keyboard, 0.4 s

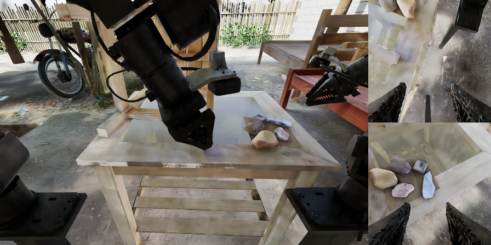R 372 196 448, -53 77 36, 55 -2 84, 55. L 26 177 253, 47 88 12, 24 0 -97, 69. Camera 304, -1 52 85, 100 1 0

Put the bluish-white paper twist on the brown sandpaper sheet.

esc
